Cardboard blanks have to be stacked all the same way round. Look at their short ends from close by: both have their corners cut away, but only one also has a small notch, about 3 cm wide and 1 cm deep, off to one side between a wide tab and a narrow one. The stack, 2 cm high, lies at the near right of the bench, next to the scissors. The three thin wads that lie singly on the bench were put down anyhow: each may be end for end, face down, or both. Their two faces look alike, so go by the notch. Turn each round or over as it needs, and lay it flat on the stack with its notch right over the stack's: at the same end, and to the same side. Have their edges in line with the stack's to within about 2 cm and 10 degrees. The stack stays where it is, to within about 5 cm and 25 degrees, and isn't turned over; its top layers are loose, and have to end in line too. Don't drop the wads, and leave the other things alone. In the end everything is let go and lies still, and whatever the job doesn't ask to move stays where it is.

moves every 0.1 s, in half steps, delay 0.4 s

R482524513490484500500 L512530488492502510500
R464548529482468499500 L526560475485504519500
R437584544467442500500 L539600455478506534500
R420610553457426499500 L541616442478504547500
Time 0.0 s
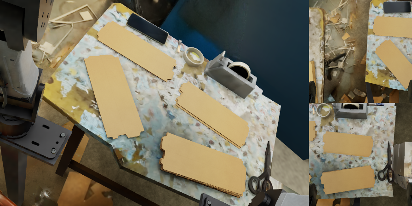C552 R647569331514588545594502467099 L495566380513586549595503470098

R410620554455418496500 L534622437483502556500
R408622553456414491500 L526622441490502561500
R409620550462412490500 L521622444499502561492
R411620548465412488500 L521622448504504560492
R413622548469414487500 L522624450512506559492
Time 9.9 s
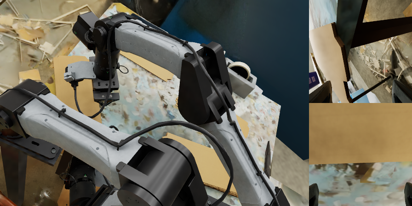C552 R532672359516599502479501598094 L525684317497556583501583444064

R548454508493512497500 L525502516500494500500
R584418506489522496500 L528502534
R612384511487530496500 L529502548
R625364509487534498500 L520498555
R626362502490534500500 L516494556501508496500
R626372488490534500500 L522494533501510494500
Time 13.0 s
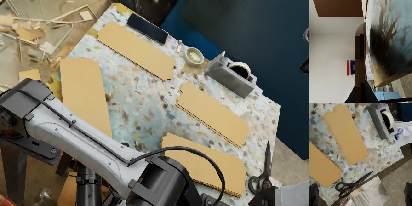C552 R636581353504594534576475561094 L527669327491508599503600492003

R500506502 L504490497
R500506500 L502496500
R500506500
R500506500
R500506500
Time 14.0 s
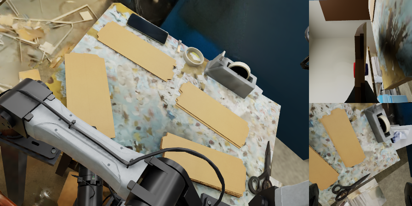C552 R636580355503593536574473561094 L528665326493503600499600497003

L537444493499506482498
L565400489498512468498
L587364487496516456498
L596350491492518443498
L597348495489518435498
L589362499483518426498
L585376499478516421498
L579394498475514417498
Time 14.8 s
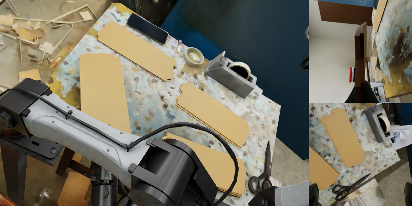C552 R636580355503593536574473561094 L537652324498507600516598493003

L579410496471512414498
L578426494468508408498
L584434491463506405498
L585438489461504405498
L589438488459504404498
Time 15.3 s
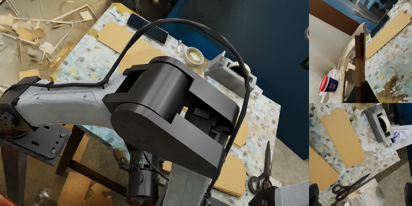C552 R636580355503593536574474561094 L552627323510519598557579478003

L592440490455502404498
L590444490451500405498
L588450491445502408498
L590450490441504407498
L594446490439508405498
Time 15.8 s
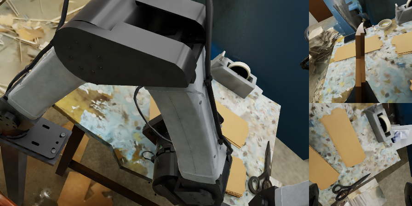C552 R636580355503593536574474561094 L563616322524535591587533464003

L600438491436512403498
L606434490436518402498
L609428487436522400498
L617426484435528398498
L622420481435534396498
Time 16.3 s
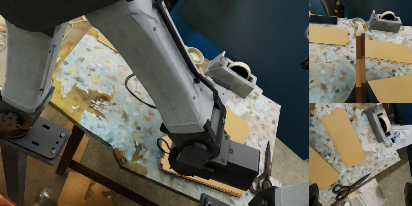C552 R636580355503593536574474561094 L572611322541549577591480464003

L626422480433542396498
L628420478435548396498
L626432476435558398498
L621448473438566401498
L596450471446566410498
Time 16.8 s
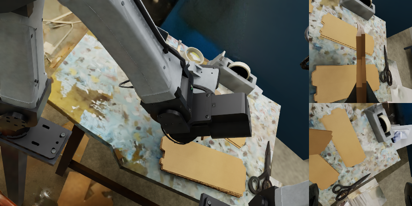C552 R636580355503593536574474561094 L583614324566555551573437474003

L578440470454566413498
L562408471470552420498
L552382473487538427498
L544364474498524433498
L538366483504516440498
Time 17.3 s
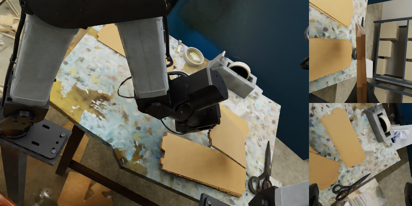C552 R636580355503593536574474561094 L595628325586549513550414494003

L531384493507510448498
L528394495506506454498
L526398499508506454498
L525402502507504456498
L523408502507502460498
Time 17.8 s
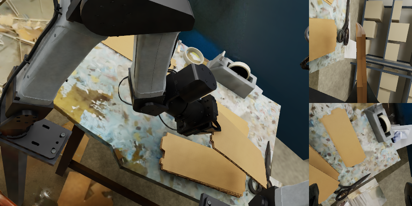C552 R636580355503593536574474561094 L599628322593537495537407501003

L519420505508500464498
L517430507507500470498
L513438506506498475498
L511448506504498479498
L511456504505498483498
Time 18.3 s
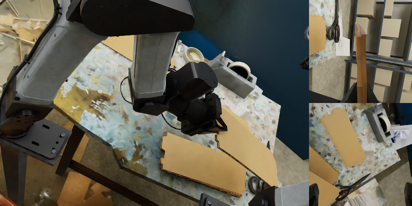C552 R636580355503593536574474561094 L600623320595530492530405500003

L509464503504500485498
L507476503502498489498
L504486501
L502496502
hold
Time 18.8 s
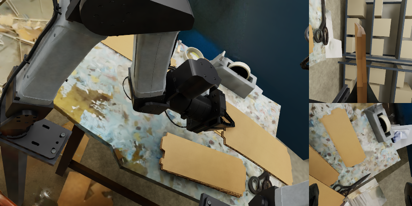C552 R636580355503593536574474561094 L602618321597522492522402498003

hold
L500504500
L498506500
L500504500
L500504500
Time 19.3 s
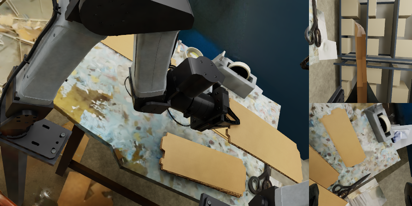C552 R636580355503593536574474561094 L603615321598517493517402498003

L500504498
L500504498
L498504500
L498504500
L498504500
L502528498502502510498
L504552499503500518498
L504586501505500528498
L505620503507500537498
L498648502508500545498
L490656500508500547498
L486638498509502537498
L485618496506504525498
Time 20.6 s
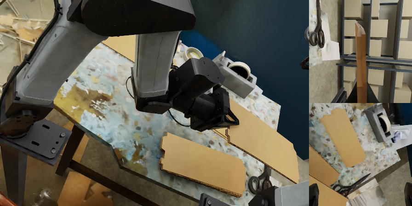C552 R636580355503593536574474561094 L604618322597522493522402497003

L485602496507504515498
L483590497506504509498
L480580500505502503498
L476576502
L468580502505502505498
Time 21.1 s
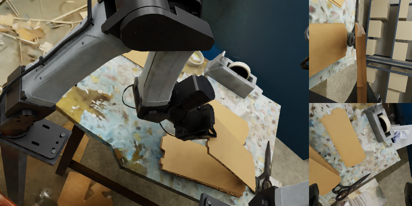C552 R636580355503593536574474561094 L602640323590542495542409495003

L461588499504504510498
L460590501504502513498
L456596502503502518498
L456596502504502522498
L460594501502502524498
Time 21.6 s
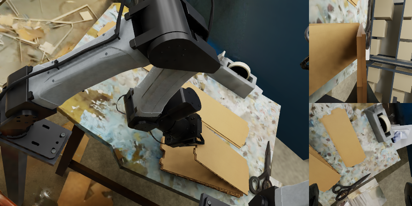C552 R636580355503593536574474561094 L601652322590543495542410493003

L462590501503502526498
L460590501501500526498
L457584499501500526498
L455580498501500526498
L455574498499502527498
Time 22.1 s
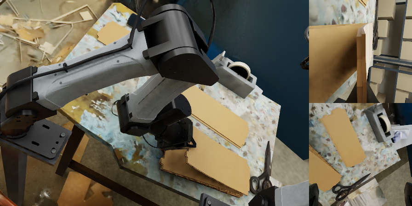C552 R636580355503593536574474561094 L600659323590543495542410491003

L455572498499502527498
L455574498499500527498
L455574496499500527498
L457568497499500527498
L463554496498500523498
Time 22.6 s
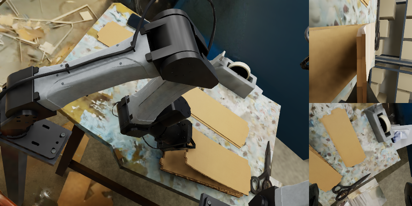C552 R636580355503593536574474561094 L600661323590543495542410490003

L469540497499500518498
L475532496498500514498
L481526497498500511498
L487520496499500508498
L491512497
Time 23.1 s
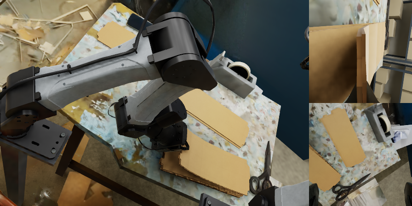C552 R636580355503593536574474561094 L597666323588548495547413490003

L496508499
L498506498
L498504498
L498504498
L498504498
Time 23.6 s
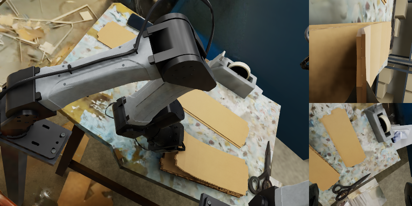C552 R636580355503593536574474561094 L596668323586551495550414490003

hold
hold
L500502500500500500520
L500502500500500500520
L502498500500500498513
L521472502502500487500
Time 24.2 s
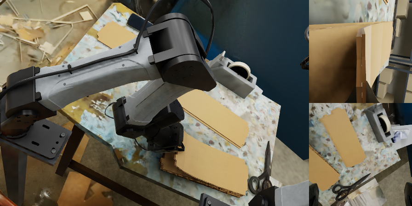C552 R636580355503593536574474561094 L595669323586551495551414490003

L529460505501500484500
L527460505501500484500
L527462505501500484522
L527462503501500484522
L523468504502500487513
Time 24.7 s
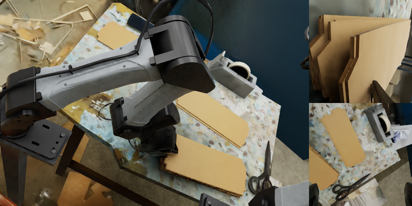C552 R636580355503593536574474561094 L591675322580559494559419491022

L513482504501498494500
L511482504501498494500
L511484502501500494500
L499486504499500496500
L485492505500500500500
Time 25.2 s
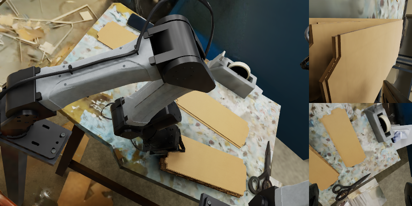C552 R636580355503593536574474561094 L593672322583556494555417491044

L465496506501502504500
L447504511502500510500
L439502513502502512500
L441498510504504511500
L448476505502506514500
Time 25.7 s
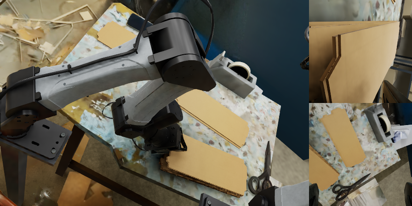C552 R636580355503593536574474561094 L593671323583555495554417491044

L451458500503506518500
L455458496501506518500
L454470492500506520500
L452512490498504525500
L451538488494504525500
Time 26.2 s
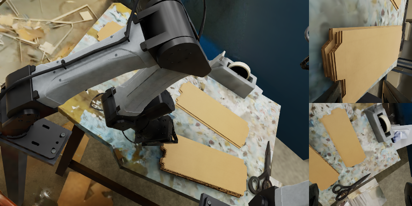C552 R636580355503593536574474561094 L584666327581559499558419490044

L459546489496504523500
L466540490495504519500
L470532491496504515500
L474528492496504513500
L479524494498502511500
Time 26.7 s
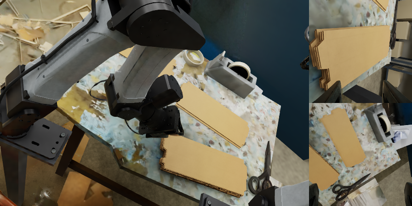C552 R636580355503593536574474561094 L582656327580560499560421488044

L487518494497502507500
L491512495
L495508495
L495508497
L496508499
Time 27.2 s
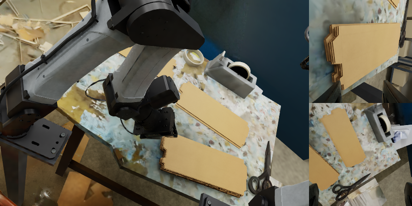C552 R636580355503593536574474561094 L579659327576565498564424488044

L498504500
hold
hold
hold
hold
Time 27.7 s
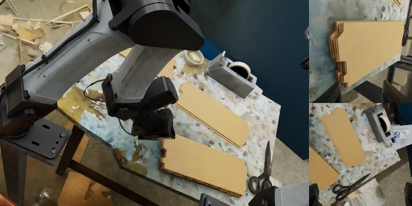C552 R636580355503593536574474561094 L578661326575566497565425488044

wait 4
R492522522496508503500 L498508533503494508500
R481546544491516506500 L493520564503488516500
R467580577488528510493 L483532611505480530500
R462602598486540511493 L475540634505476538500
R458610609490548510486 L456548644502474548500
R459606613495554507490 L437554641499476555500
R459598615503558504485 L422560635496478560500
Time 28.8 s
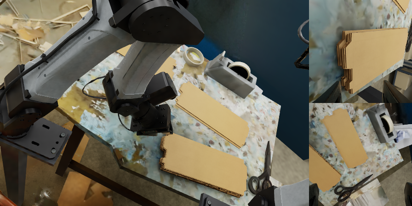C552 R634584358503595532576477561092 L577662332573569501568428491044

R460594619509560503489 L414558633495478562500
R458596617513560502484 L409552632493478562500
R458600617514560502490 L407544630490480561500
R455604615518558501485 L405536628490482559500
R453606616522558500490 L400534625490482559500
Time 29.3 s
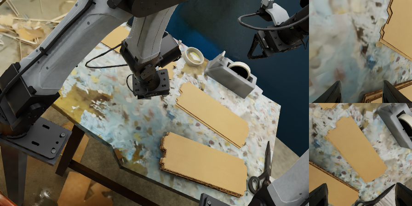C552 R623610376504598518589488544071 L573666365555582516582443505044

R453608614527558501485 L397530618490482557495
R453608614529556503490 L396528614489484555495
R453610616535556504485 L397524609489484551500
R453610616539554503490 L397520609490484546500
R453612614543554505485 L400516603493486544500
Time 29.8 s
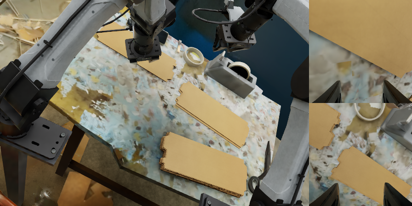C552 R612634396509598520598488515047 L561670398529593522592467520043

R453610612550552508490 L403514596495486541500
R460600598548548508485 L406514588498488537500
R468588585546544508490 L409512581500488535500
R485560568538532506489 L422522554499492529500
R496540549529524503494 L437530533496494525500
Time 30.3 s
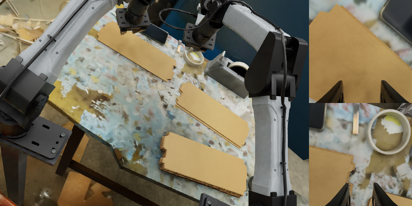C552 R600661414515594532598489485024 L547672428506597525593485533040

R506520535521516502500 L458538503494498521500
R509508531518512501500 L476540492493500517500
R508506523514508500500 L485530484494500513500
R507510517510506498500 L490516490496500511500
R508516511506506499500 L493506493498500511500
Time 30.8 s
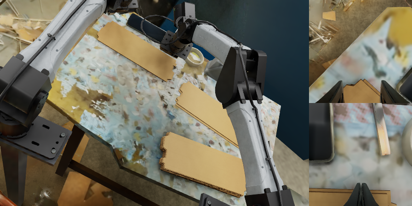C552 R593680423519588544594497466003 L534674446493595530592494539040

R510520508506506499500 L493506493497500509500
R509518507506506499500 L493506493497500509500
R508512509506506499500 L493506493497500509500
R509514507506506497500 L495506495497500509500
R509518505504506497500 L495506495499500506500
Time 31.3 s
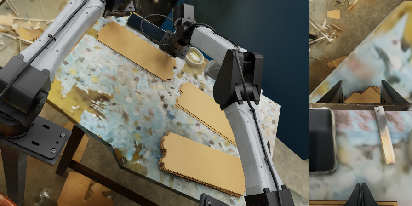C552 R593681425519586547593499465003 L533678445491596528592498539040

R509514507504504497500 L495504495
R509514505504504497500 L497502496
R509514503 L499502496
R509514503
R509514503
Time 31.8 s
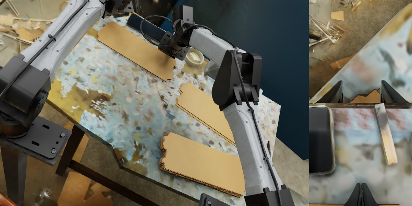C552 R593682426519586548593500464003 L531678445487595528592501539040

R508514501
R508514497
R505514495 L503494504
R505514493 L503494504
R505512491 L503494504
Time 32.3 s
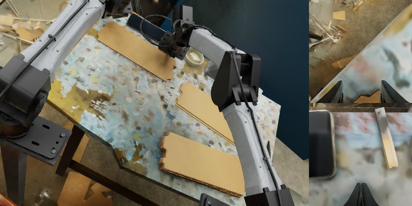C552 R593682427520585549593500463003 L531679444486595527592502540040

R502512489 L503494504
R502512489 L503494504
R500512490 L503494504
R500514486 L502494502
R497514482 L502494502
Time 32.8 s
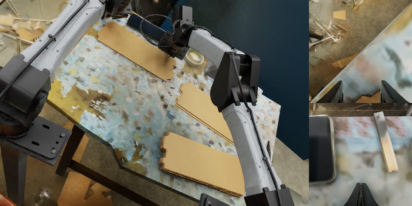C552 R594682428521584551593500462003 L530680444486595527592502540040

R496516474 L502494502
R492518467492500501500 L503492504
R489518459490502502500 L502492502
R489520449488504502500 L503492504
R487520439484508503500 L502492502
R486520431482510501500 L502492502
R484520430482512501500 L503492504
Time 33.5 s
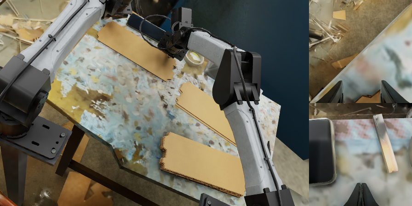C552 R594682428522581554592501461003 L530680444486595527592502540040

R483520426480512501500 L502494502
R483520424480512501500 L502494502
R481520424480512503500 L502494502
R478520423478514504500 L502494502
R476520423478514504500 L502494502
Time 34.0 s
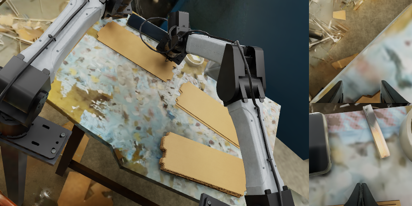C552 R593682424526579555589503454003 L530680444486595527592502540040

R476520423478514504500 L500494502
R473520417476512504500
R471520418476512504500
R471522418476512504500
R471522418476514504500
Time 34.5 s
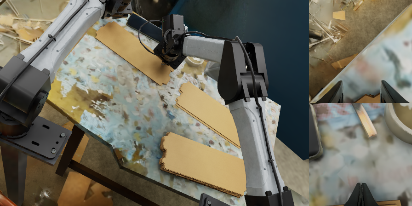C552 R592682418532579553583504444003 L531679444486595527592502540040

R469520416476514504500
R469522414474514504500
R466522412474512504500
R466522412474514504500
R464522413475514506500
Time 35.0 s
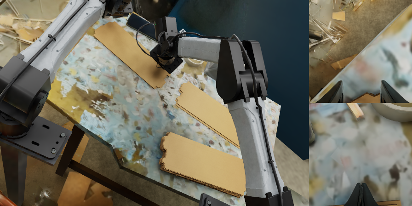C552 R590682412537578550576505435003 L531679444487595527592502540040

R464524413473514507500
R462524413473514507500
R462526413473514509500
R461526415473514509500
R459528418475516508500
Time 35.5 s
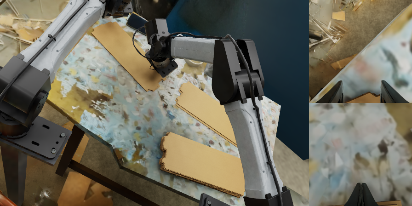C552 R586682406543578546568506427003 L531679444487595527592502540040

R458530420475516508500
R458530424477516508500
R461530428479518508500
R461530428479518508500
R459530430479518508500
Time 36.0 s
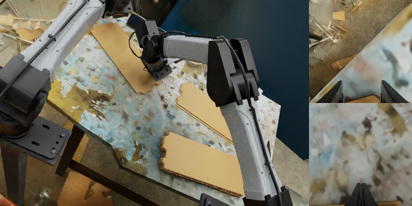C552 R582682399547579539559505419002 L531679444487595527592502539040

R459530430479516508500
R457532430479516510500
R460530432479514510500
R460528434479514510500
R467522439477510510500
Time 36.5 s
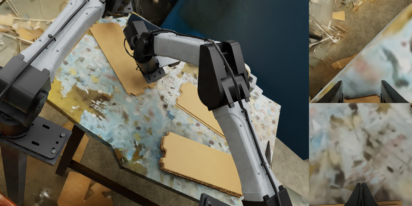C552 R578682394551579533549505413002 L531679444487595527592502539040

R474514446477508510500
R482506452479504510500
R487496460481502509500
R494478465481500507500
R496460466481500507500
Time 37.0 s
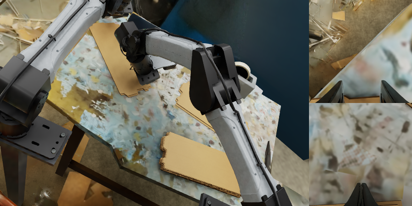C552 R574682390554579529541506409002 L531679444487595527592502539040

R499442472481500507500
R500426480485500509500
R498426490491500508500
R492428501497498507500
R488430514503498508500
